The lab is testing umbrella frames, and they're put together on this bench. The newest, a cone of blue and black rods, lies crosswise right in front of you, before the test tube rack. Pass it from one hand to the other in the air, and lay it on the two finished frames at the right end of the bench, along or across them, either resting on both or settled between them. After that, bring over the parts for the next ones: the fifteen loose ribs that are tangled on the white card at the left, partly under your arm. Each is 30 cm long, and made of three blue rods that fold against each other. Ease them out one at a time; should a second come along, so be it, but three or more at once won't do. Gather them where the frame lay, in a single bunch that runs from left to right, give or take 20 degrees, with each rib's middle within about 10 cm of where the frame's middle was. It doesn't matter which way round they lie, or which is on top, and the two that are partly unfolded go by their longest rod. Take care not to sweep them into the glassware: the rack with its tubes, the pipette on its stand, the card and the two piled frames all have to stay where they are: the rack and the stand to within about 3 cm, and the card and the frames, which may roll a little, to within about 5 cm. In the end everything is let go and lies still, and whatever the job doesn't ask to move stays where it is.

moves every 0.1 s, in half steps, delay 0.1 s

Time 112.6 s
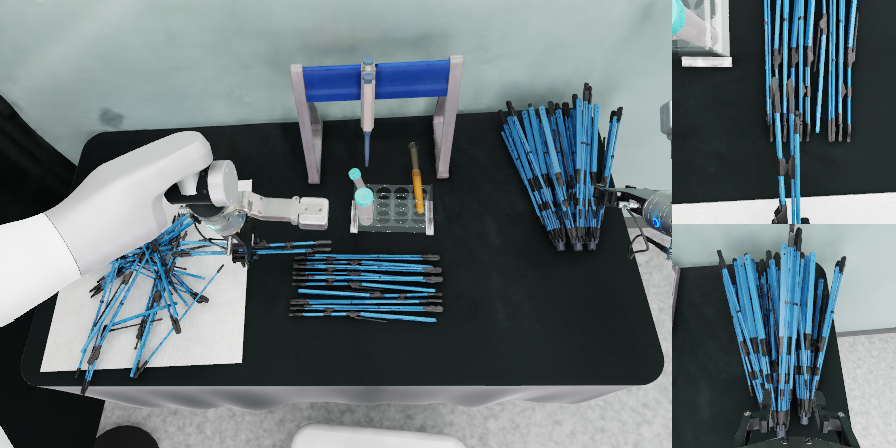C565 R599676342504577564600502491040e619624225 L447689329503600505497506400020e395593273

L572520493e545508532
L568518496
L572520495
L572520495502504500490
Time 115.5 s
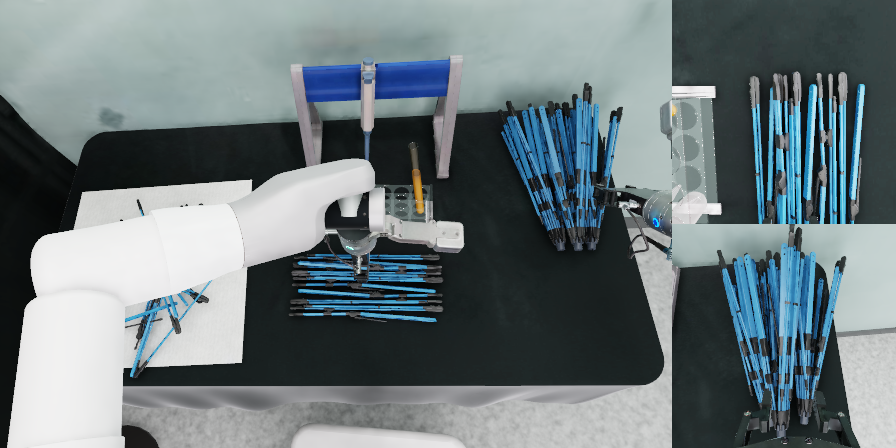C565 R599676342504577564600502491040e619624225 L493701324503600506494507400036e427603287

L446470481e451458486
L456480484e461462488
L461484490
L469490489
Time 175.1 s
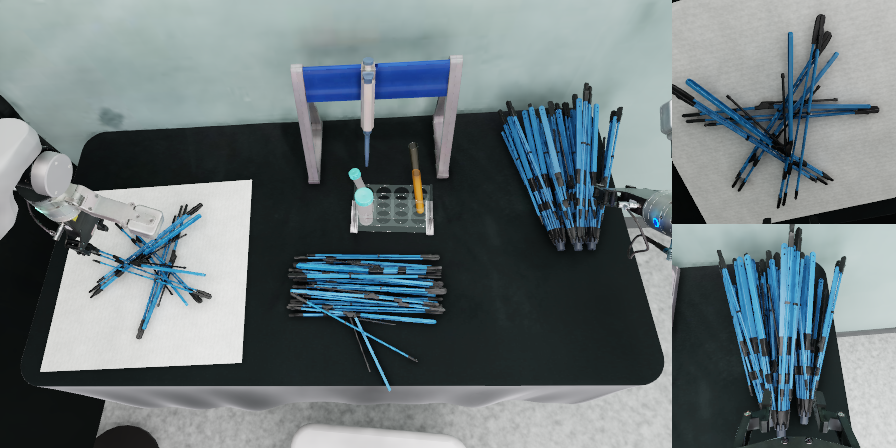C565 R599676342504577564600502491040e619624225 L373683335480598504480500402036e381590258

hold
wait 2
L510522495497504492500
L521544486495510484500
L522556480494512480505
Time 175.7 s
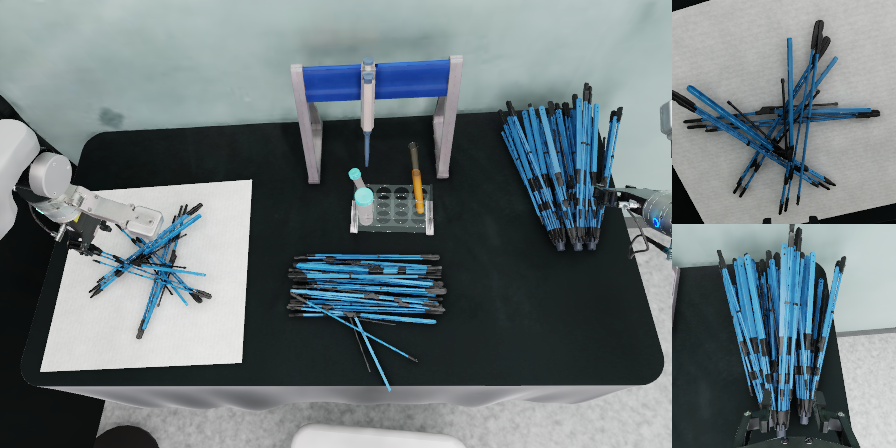C565 R599676342504577564600502491040e619624225 L376687334486599503476500403036e380592258

L520554480494510480505e492540497
L516556480494508482505e494542499
L516560482494508482500
L511560485495506488500
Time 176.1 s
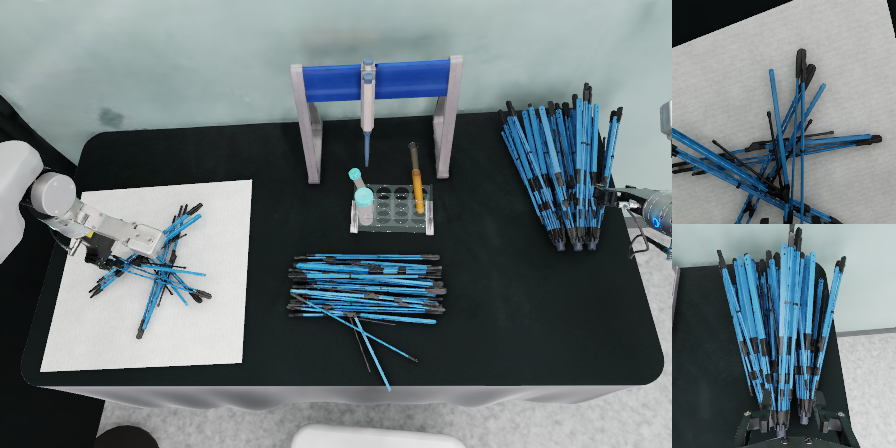C565 R599676342504577564600502491040e619624225 L379696331499600501470501405041e380597258

L507560489495504494500
L505554493
L502548496
L500536496
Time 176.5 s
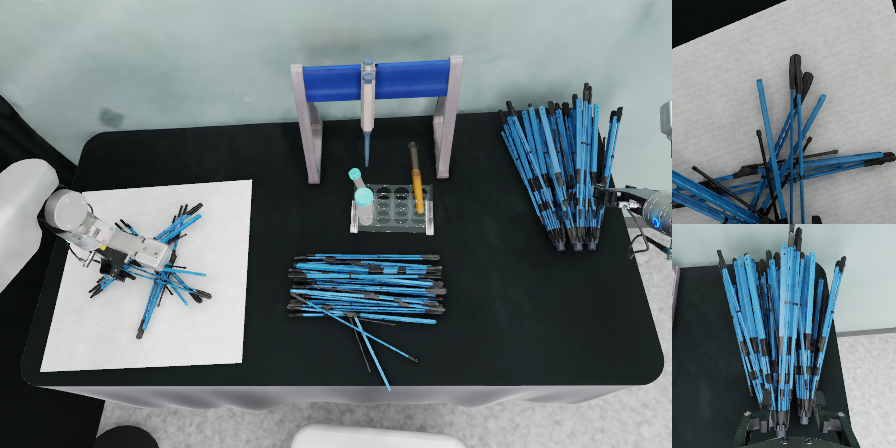C565 R599676342504577564600502491040e619624225 L381707330503600499467500406042e381602261

L500528496e502522502
L500516498500500500460e498516498
L502506498500498500460
L498502498500498500471
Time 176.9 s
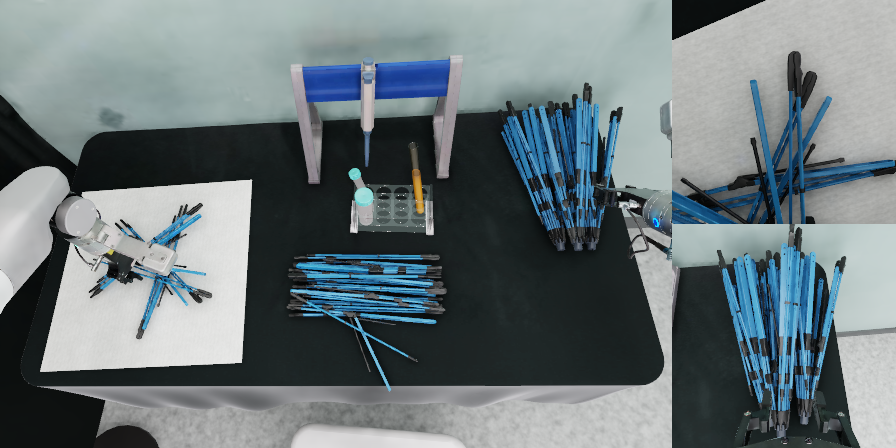C565 R599676342504577564600502491040e619624225 L381712330503600499467500406028e382605262

L500502498500500500475
L500500498500500500475
L500500498500500500475
L500494498
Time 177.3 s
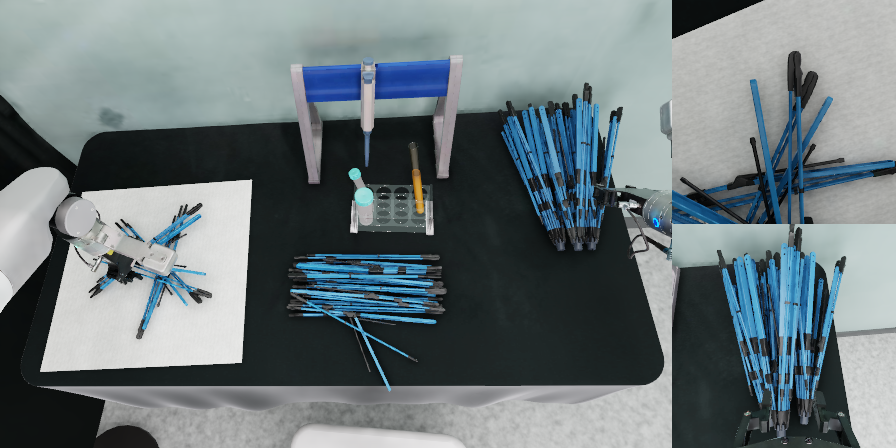C565 R599676342504577564600502491040e619624225 L381712329503600499467500405026e382605262

L500486500
L498470502
L498456502
L506448503
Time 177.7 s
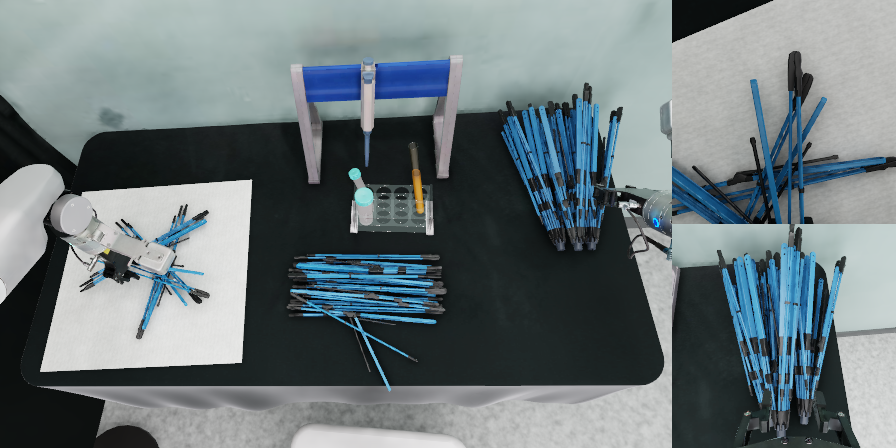C565 R599676342504577564600502491040e619624225 L381708329503600498467499406026e381603260

L514444503502500502490
L532442501
L546442500
L564444500502502502490
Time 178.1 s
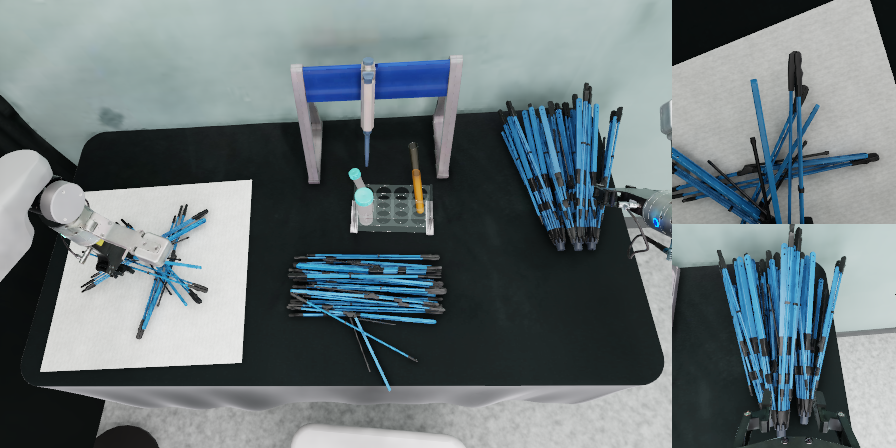C565 R599676342504577564600502491040e619624225 L386696328501600498468499405026e378599257

L576444497
L552464499
L516486503
hold
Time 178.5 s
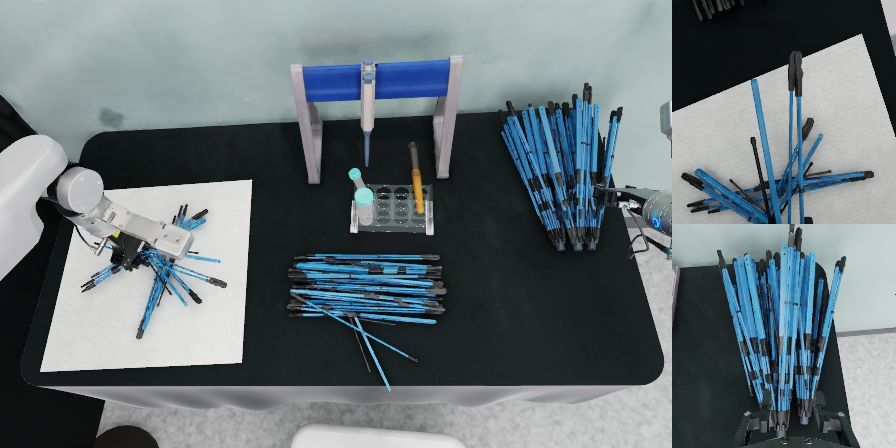C565 R599676342504577564600502491040e619624225 L396689328500600499467500406026e378596256

hold
L530502495498496502490
L560506493496492502490
L568508494496496500490
L566510492496496500490
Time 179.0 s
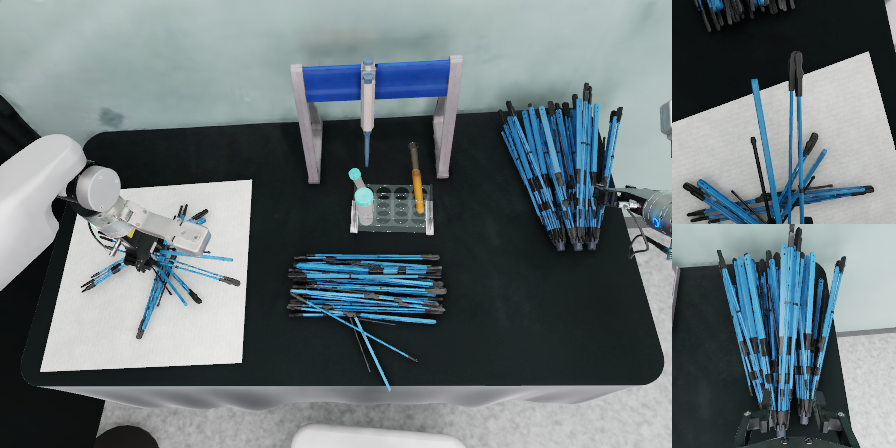C565 R599676342504577564600502491040e619624225 L402690327499600498471498404026e380595258

L569510490494492501490e527484532
L566508492494494501490e529482533
L560506495496496504490
L568508494496494502490
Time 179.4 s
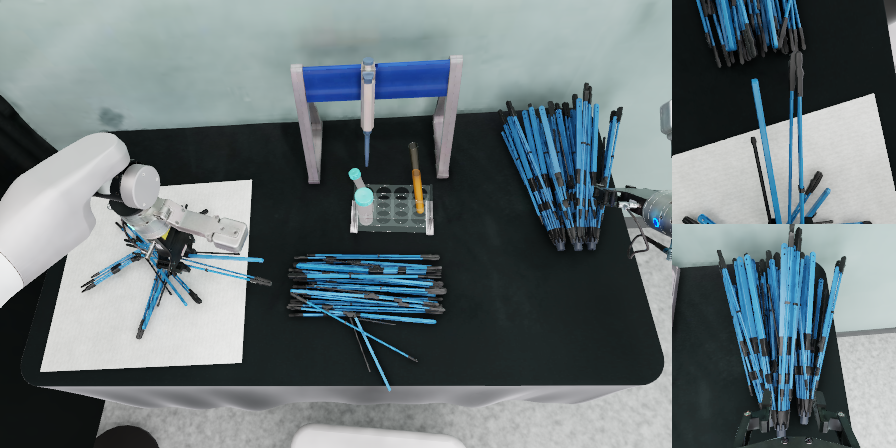C565 R599676342504577564600502491040e619624225 L417692325499600494478494403026e385593264

L568508492496496500490
L566508492496496500490
L571508489496496500490
L566506492496496500490e539490531
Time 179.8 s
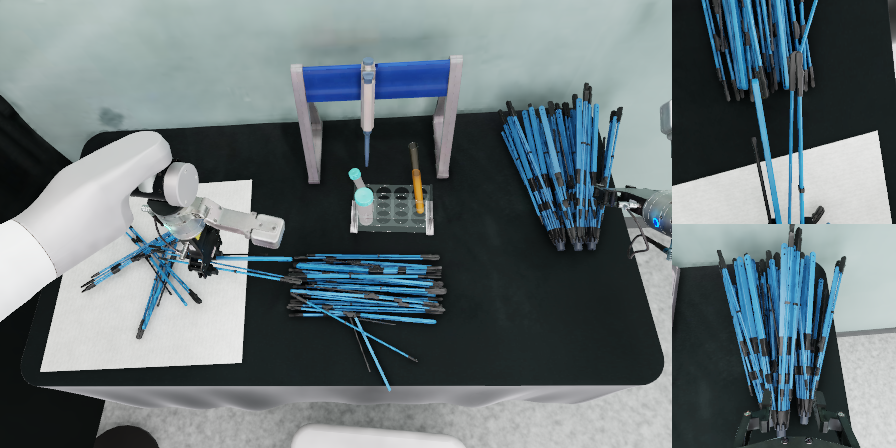C565 R599676342504577564600502491040e619624225 L429693324499600491482491402026e390593269

L566506492496496500490e543488530
L566504494498496504490
L562502494498498502490
L566504492496498500490
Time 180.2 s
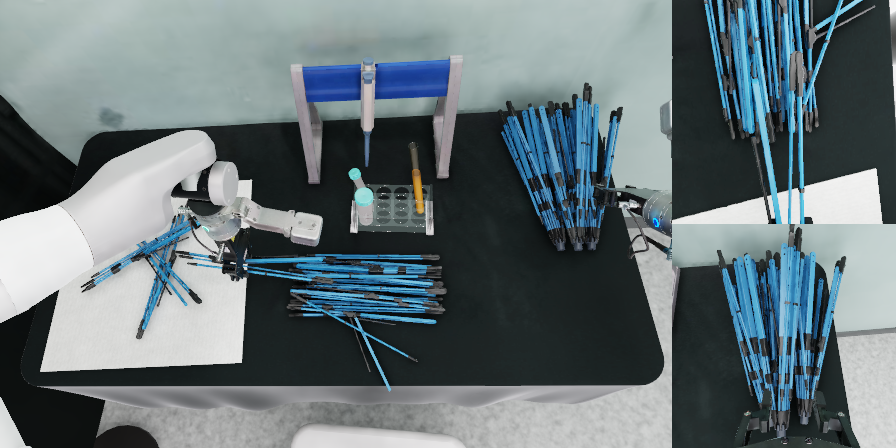C565 R599676342504577564600502491040e619624225 L442694322498599489486489402026e398592275

L570504492
L566504492498498500490
L566504492496496500490
L570504494e554496523
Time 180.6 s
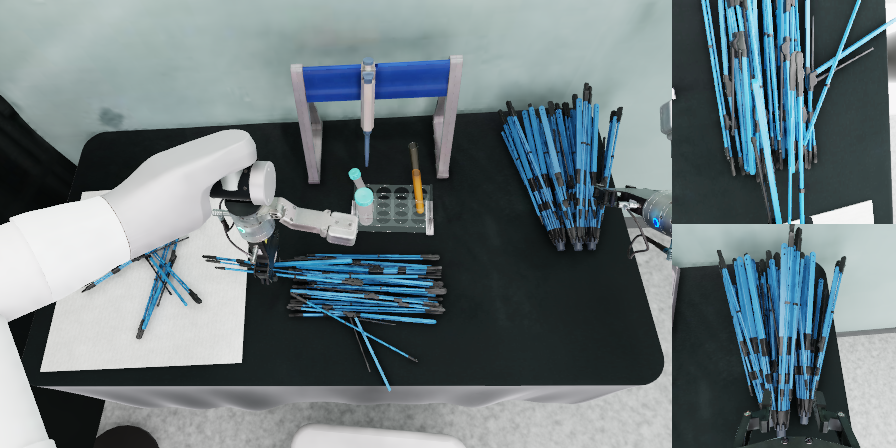C565 R599676342504577564600502491040e619624225 L455694320498599486489486402026e406593280

L566504492498498500490e552492521
L560502495498496502490
L568504496
L566506494498498500490
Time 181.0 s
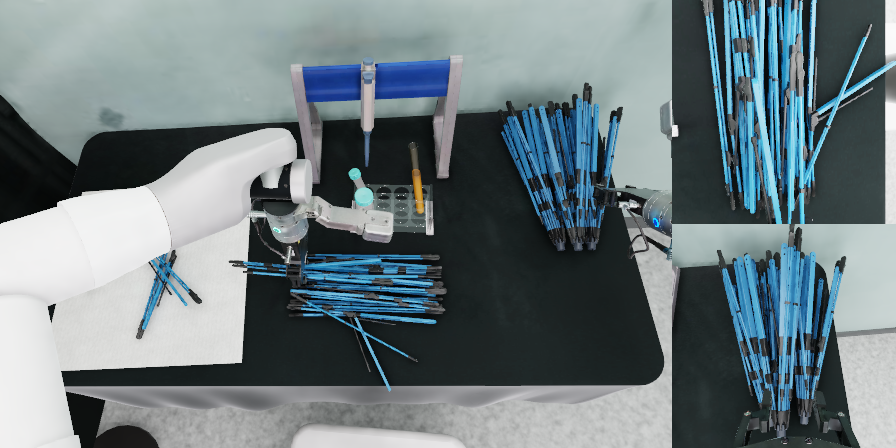C565 R599676342504577564600502491040e619624225 L470695319498599484493484402026e417594284

L563510490496496500490
L568512492
L561512490498498498490
L558524493
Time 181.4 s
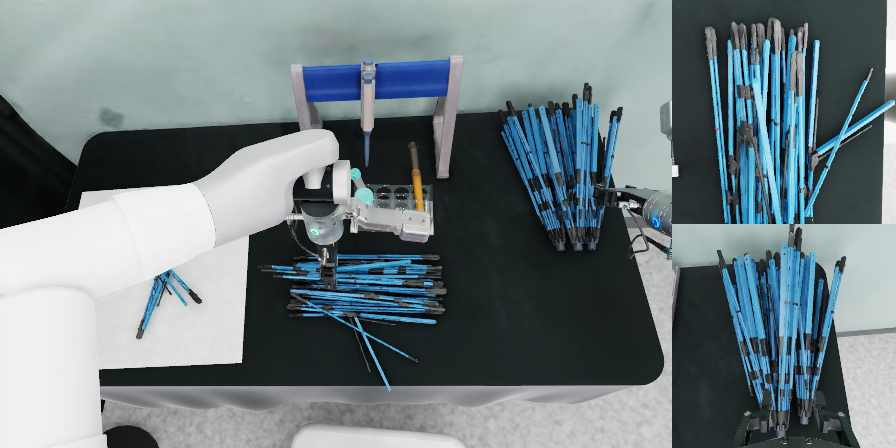C565 R599676342504577564600502491040e619624225 L481697317499598483495483402026e426597287

L558536493498498500490e559522509
L551532489e555518505
L522530498
L504534500
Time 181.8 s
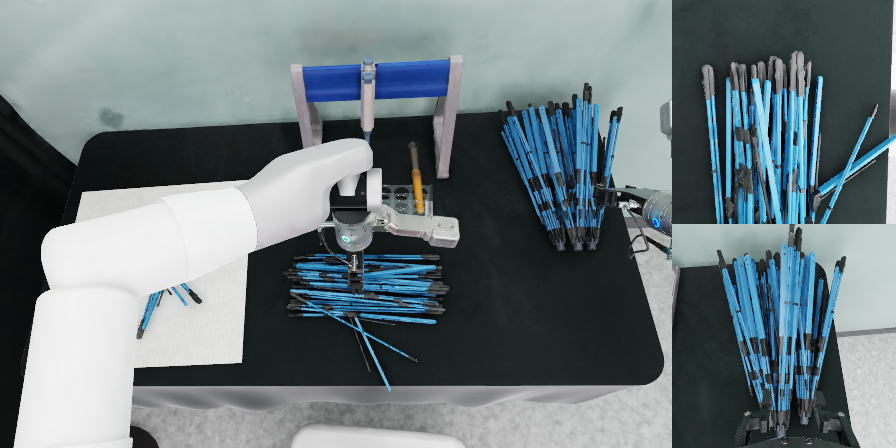C565 R599676342504577564600502491040e619624225 L492702316499598482496482402026e434601288

L500530498
L502520498
L502510500500500500514
L500504500500500500510
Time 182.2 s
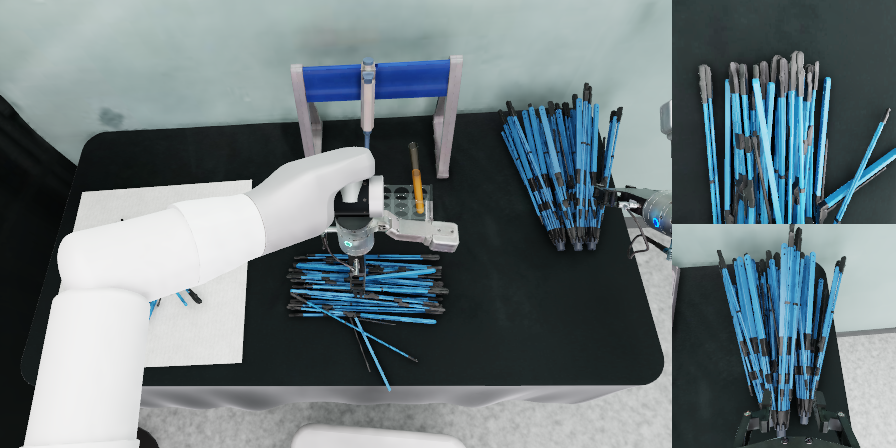C565 R599676342504577564600502491040e619624225 L492707316499598481496481402026e436604288

L500502500500500500508
hold
hold
hold
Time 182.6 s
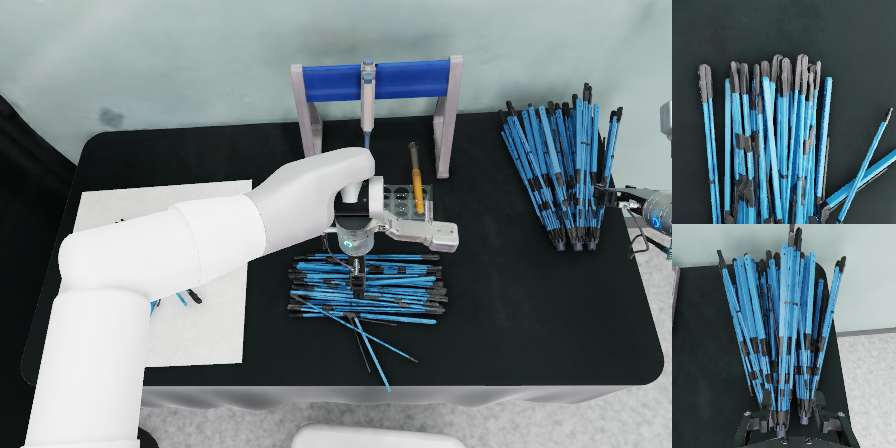C565 R599676342504577564600502491040e619624225 L492707316499598481496481402034e436604288

L500486500
L500470500
L500432502
L500404502
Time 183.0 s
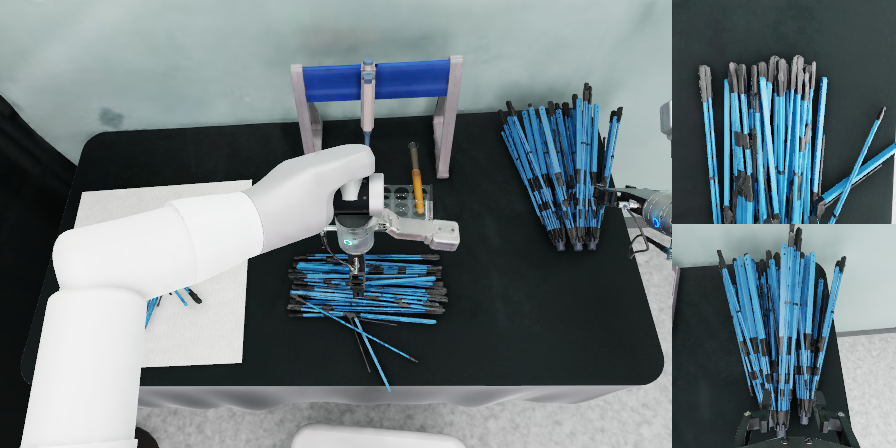C565 R599676342504577564600502491040e619624225 L492703316499598481496481402035e435601288

L503434506
L500476504
L500498498
hold
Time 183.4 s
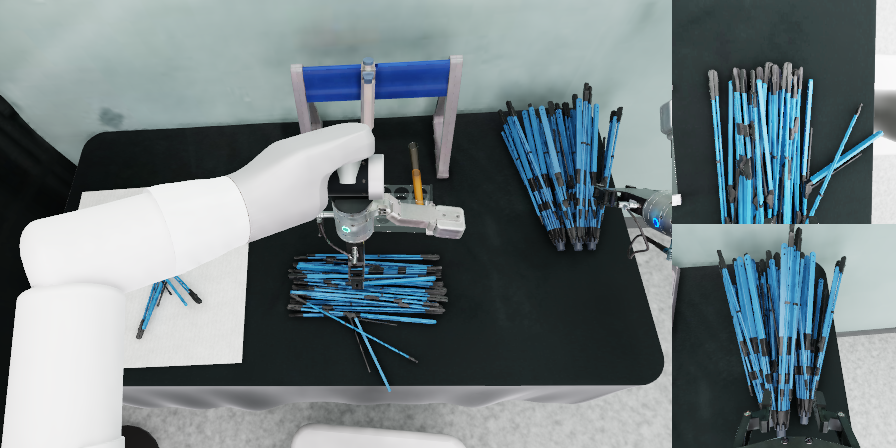C565 R599676342504577564600502491040e619624225 L492693316499598481496481402035e433595287

L485496511502498502500e492498499
L446494541504490502500e468494497
L389488576508480503500e437490490
L328482600514470505500e408486482
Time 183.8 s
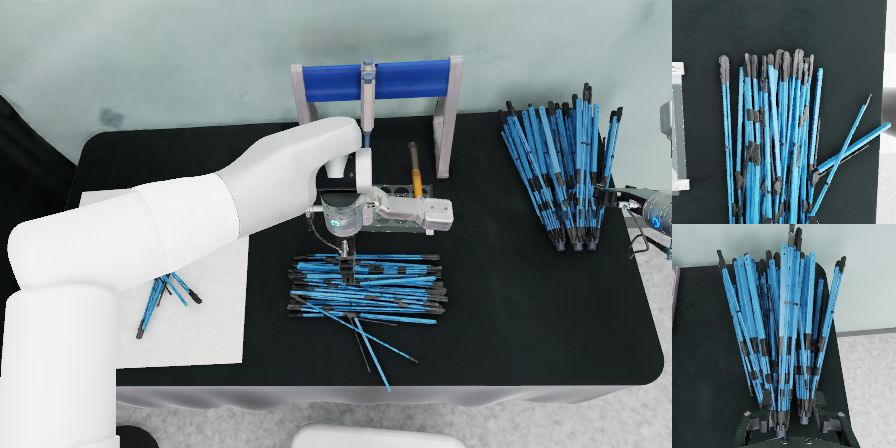C565 R599676342504577564600502491040e619624225 L484692321499599483500483401035e429594287

L282476600515462507500e387484470
L243474586513458509500e377488455
L222476556511456509500e376492441
L216480518509456509500e379496429
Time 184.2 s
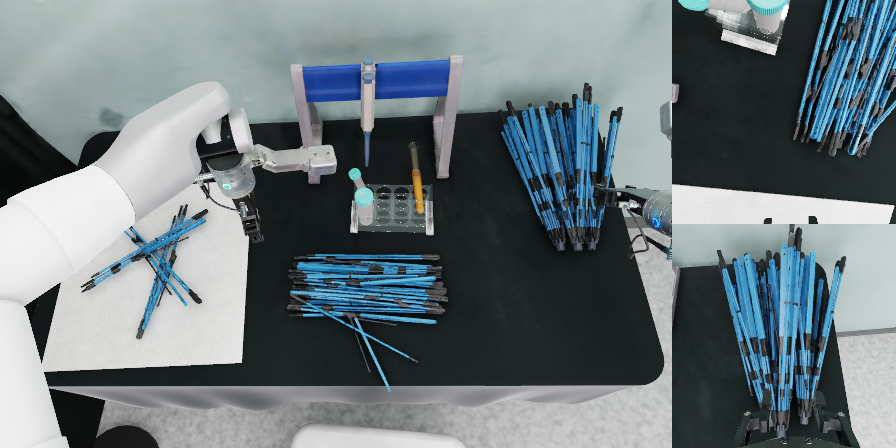C565 R599676342504577564600502491040e619624225 L431687341496600493530495405035e404592278

L227488481507458507500e388502422
L257494454505462506500e404506418
L298500438501466506500e425508427
L352502441498474502500e449508442
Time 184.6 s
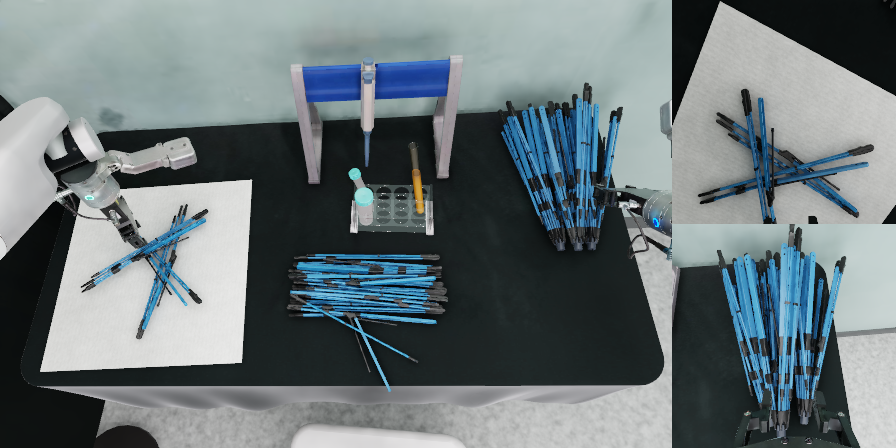C565 R599676342504577564600502491040e619624225 L386686335492600495552500414035e386592265

L414502460500486500500e471506465
L466500483500494500500e486502483
L496500496
hold
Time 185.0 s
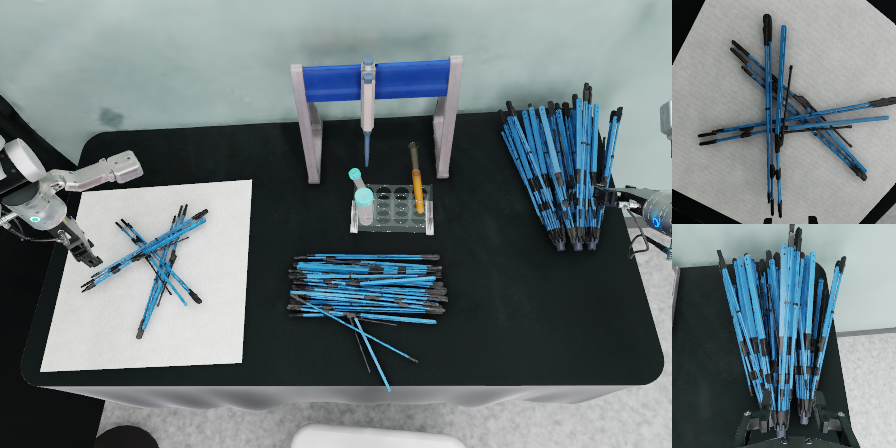C565 R599676342504577564600502491040e619624225 L370687328492599494559500420035e380594258

hold
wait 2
L505520512502500498500
L510540523504502496500
L512552525504502496500
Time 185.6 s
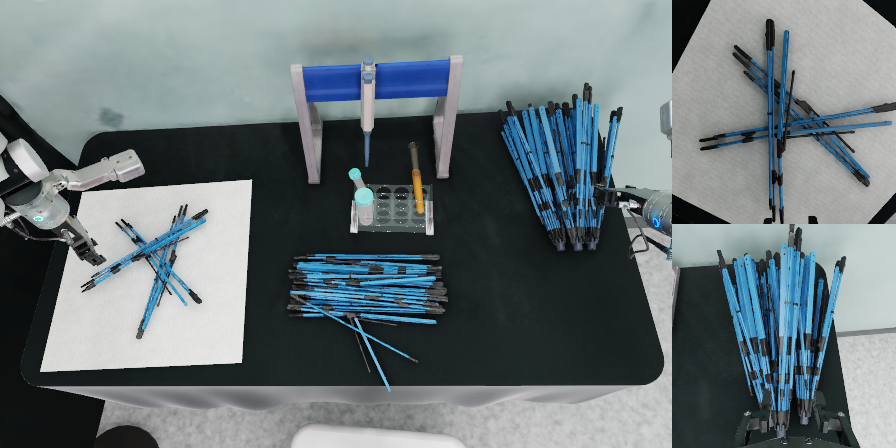C565 R599676342504577564600502491040e619624225 L371689330493600495559500419035e381595260

L512554525503500494500
L512554521503500494500
L508554519504502496500
L505556512
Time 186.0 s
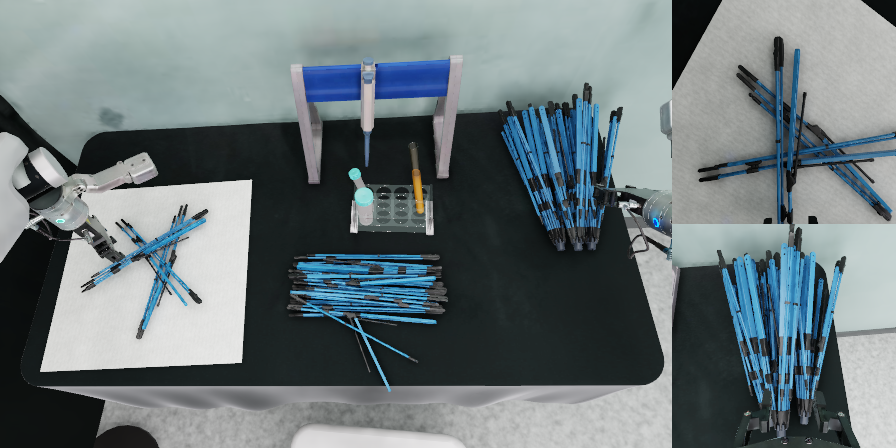C565 R599676342504577564600502491040e619624225 L374699336498600498559500419035e385601265

L503558508
L502552502
L502546500
L500536498
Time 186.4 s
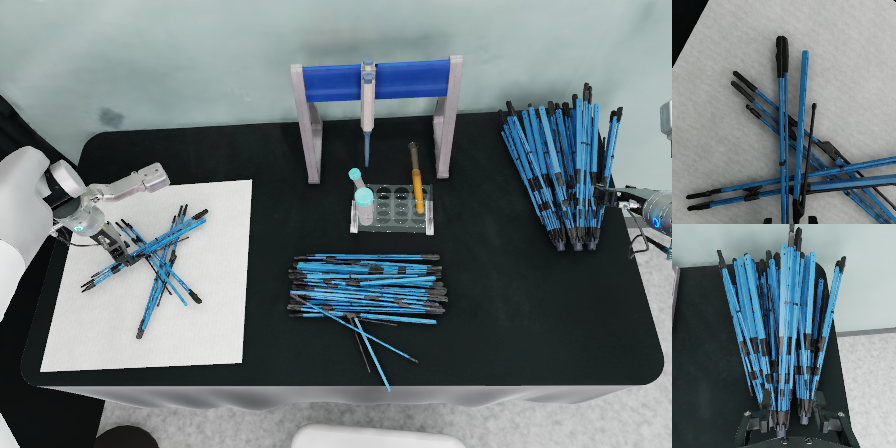C565 R599676342504577564600502491040e619624225 L374710337498600499558500419035e388608268

L500528498
L500514500500500500465
L502504502500500500465
L502500502502500498478
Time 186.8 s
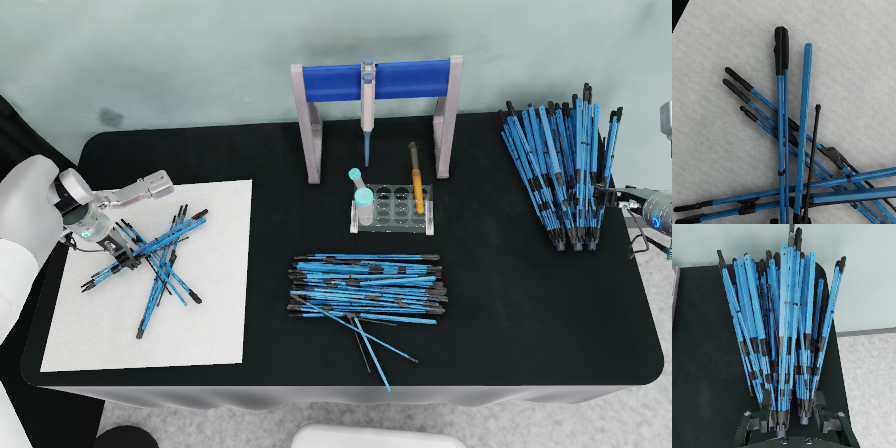C565 R599676342504577564600502491040e619624225 L374715337498600498558500419021e390611269

L500500502502500498480
L498500500500500500480
L500500500500500500480
L502492500
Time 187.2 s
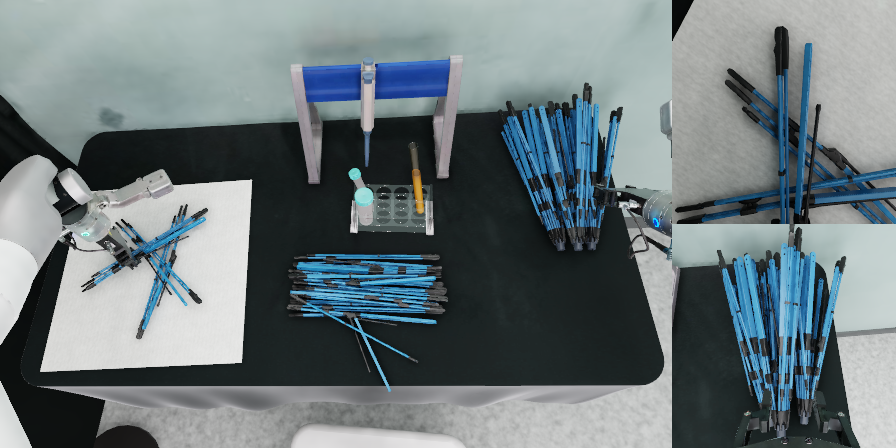C565 R599676342504577564600502491040e619624225 L374715337499600499558500419020e390611269

L500486500
L498468502
L498456500
L510444501
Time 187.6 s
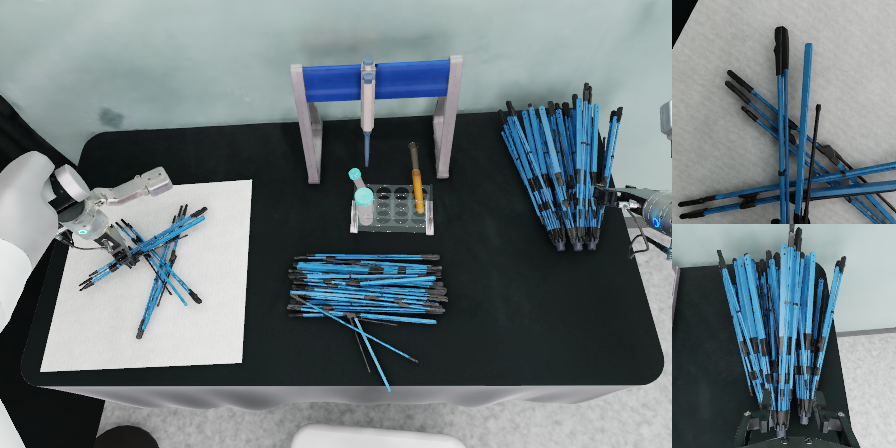C565 R599676342504577564600502491040e619624225 L374711337499600498558499419020e388608268

L520438498
L550436495504500496490
L572436493
L550460497
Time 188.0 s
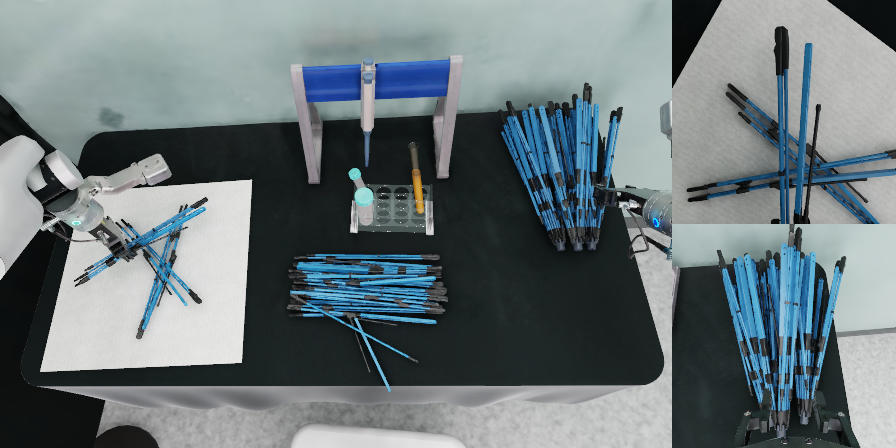C565 R599676342504577564600502491040e619624225 L381699335499600499559499419020e384601264

L518484502
L496498500
L496498500
hold
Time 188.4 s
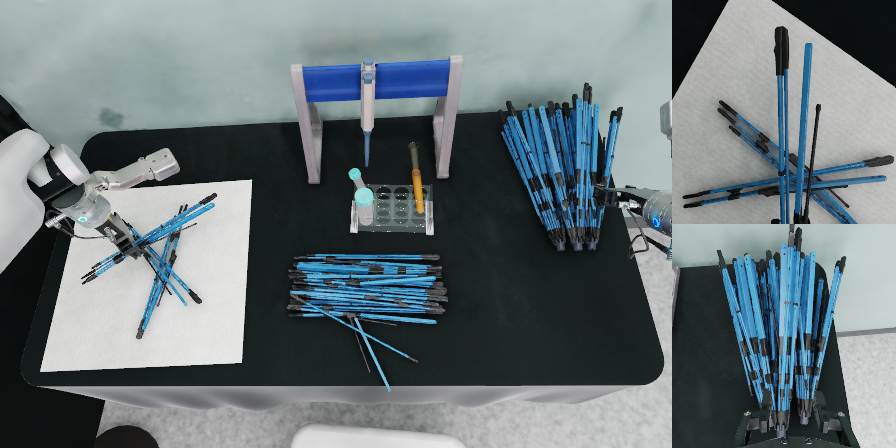C565 R599676342504577564600502491040e619624225 L385696335500600500558500419020e383598263

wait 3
L530498497502508502490
L560496495504516504490
L572494491504520502490
L570492494506520501490
L572494493506518501490
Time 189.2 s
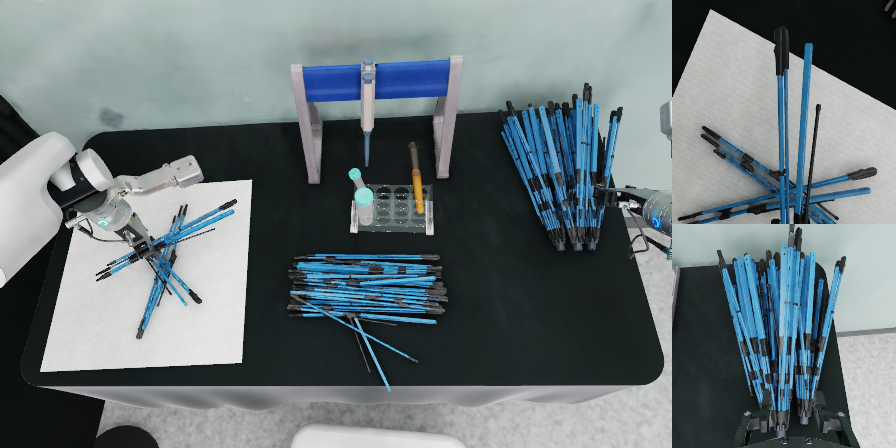C565 R599676342504577564600502491040e619624225 L396695334498600503549503413020e382596262

L570494492504518502490
L570494492504520502490
L574492493506520501490
L572494493504518502490
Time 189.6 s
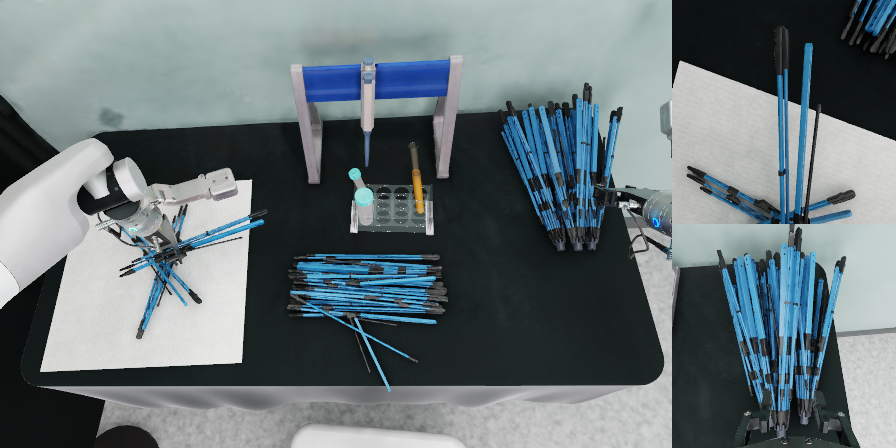C565 R599676342504577564600502491040e619624225 L409694332497600507538507408020e383595262

L572494493504518502490
L574496493506518501490
L570496494504518502490
L572498491502516502490
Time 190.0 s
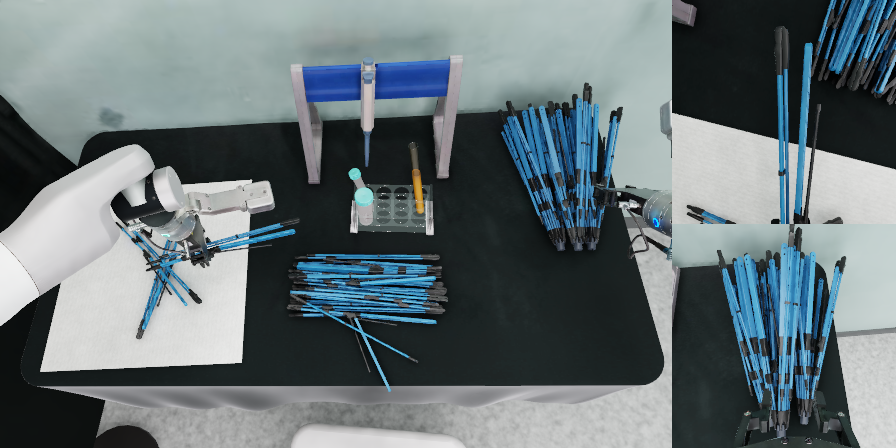C565 R599676342504577564600502491040e619624225 L425693331497599511524512404020e386595265

L574500491504514502490
L571502489504514500490
L571504487502512500490
L573504489502512500490
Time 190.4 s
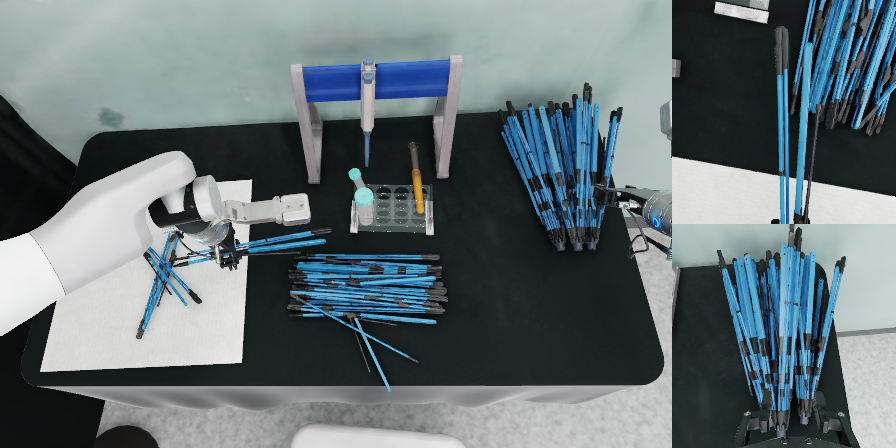C565 R599676342504577564600502491040e619624225 L437693330497599514517515402020e389595269

L571504489502512500490
L571504489502510500490
L575504489502510500490
L571506487502510500490
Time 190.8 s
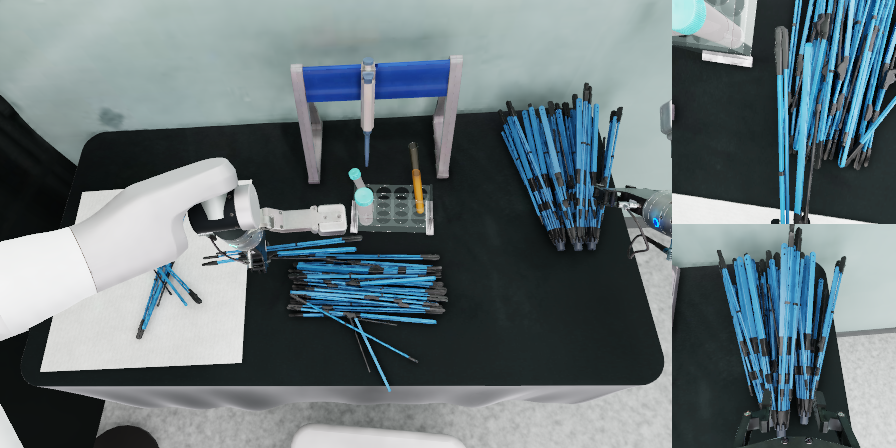C565 R599676342504577564600502491040e619624225 L451693328498599517510517402020e395596274

L571506487502510500490
L573506489502510500490e549498530
L571504489502510500490e551494527
L566506494502510502490
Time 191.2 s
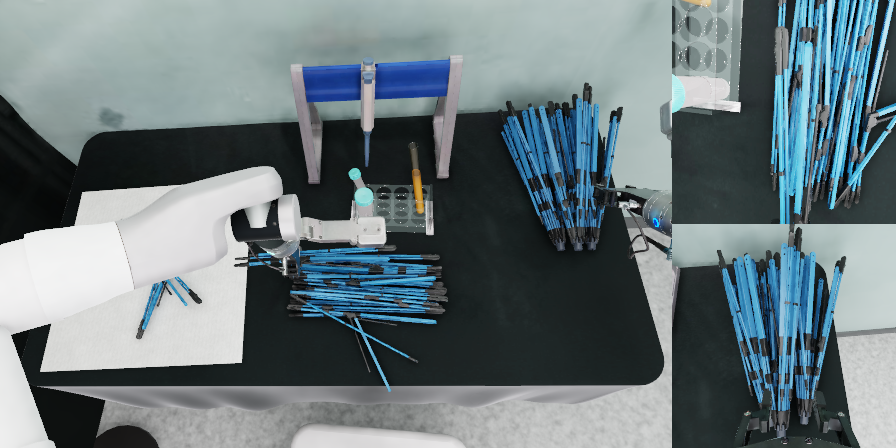C565 R599676342504577564600502491040e619624225 L466694326499598519503519402020e403597279

L570512492502508502490
L565514490502508500490
L561524488500506500490
L559536491500504500490e558514521
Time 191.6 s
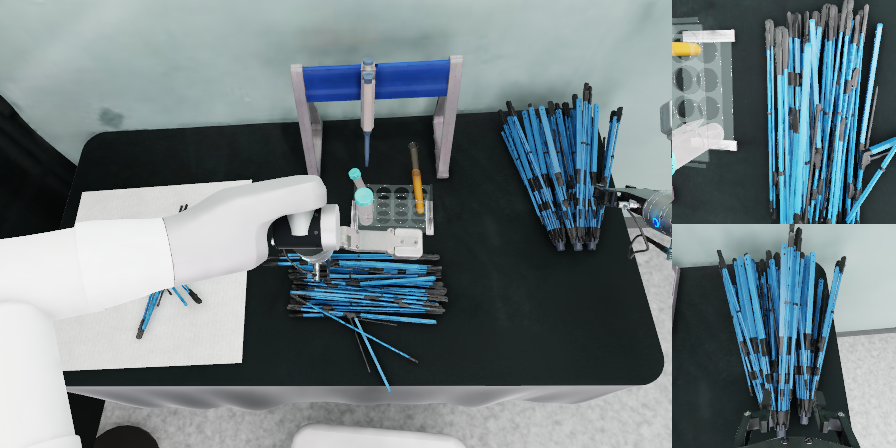C565 R599676342504577564600502491040e619624225 L478696325500598521497521402020e413599283

L553536489e554510517
L524532496
L508534499
L500530496
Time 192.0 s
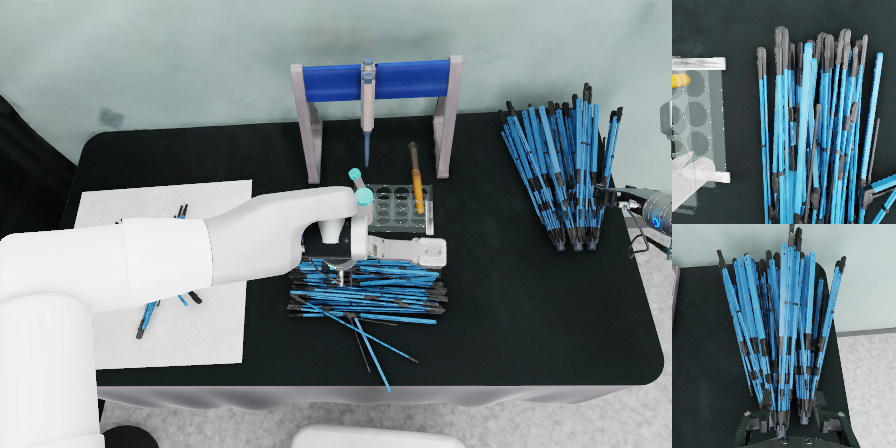C565 R599676342504577564600502491040e619624225 L486703324500598521496521402020e420602286

L502522496
L502510498500502500514e512492503
L502504498500502500510e510488503
L500498504502500502507
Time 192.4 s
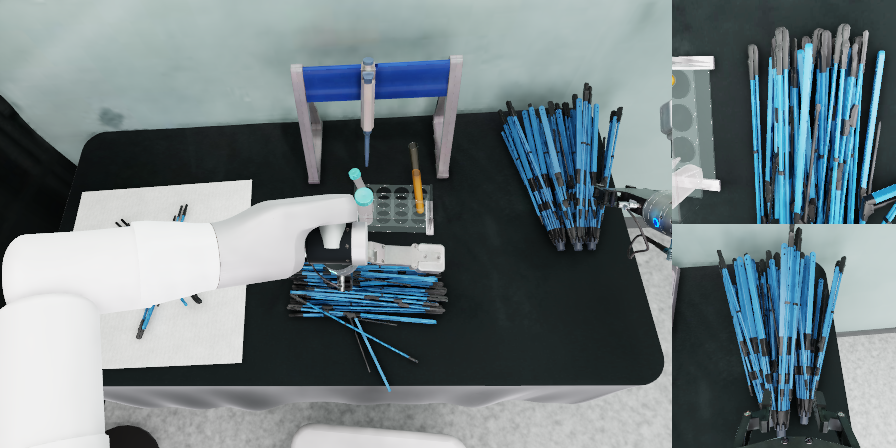C565 R599676342504577564600502491040e619624225 L486706324501598520496520402025e422603286

hold
hold
hold
L502486498
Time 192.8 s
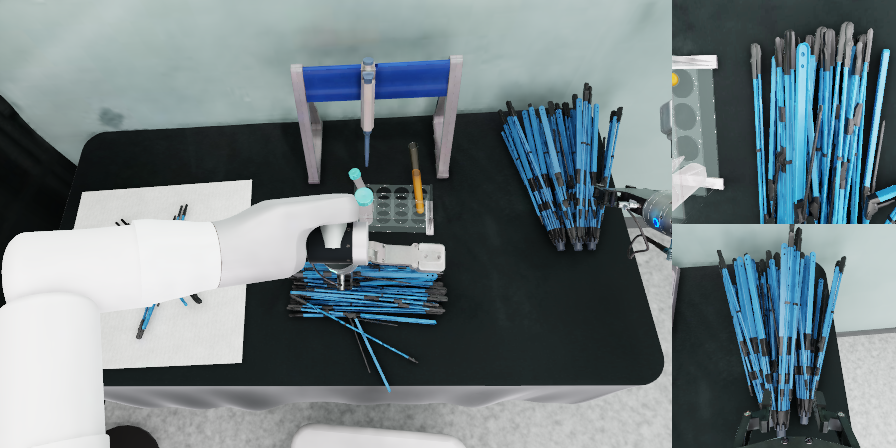C565 R599676342504577564600502491040e619624225 L486706324500598521496521402029e422602286

L500468498
L500432502500500500509
L500406504500500500509e495420490
L503434508502500500506e499440492
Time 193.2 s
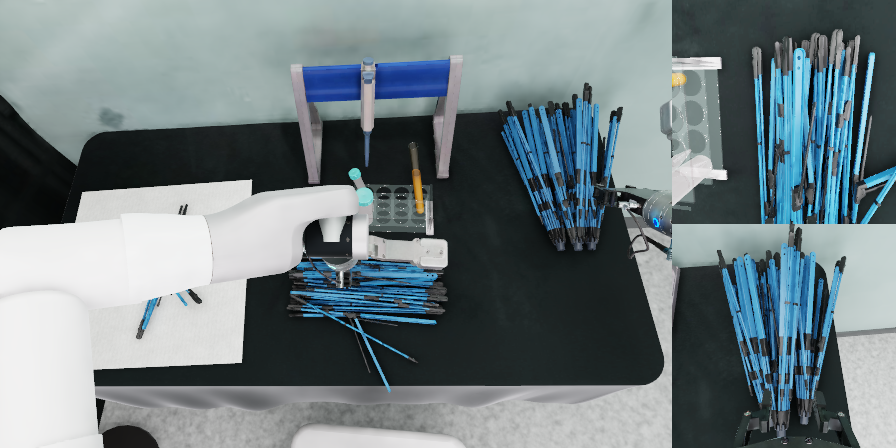C565 R599676342504577564600502491040e619624225 L486698323500598519496519402034e421597286

L499474510
hold
hold
hold
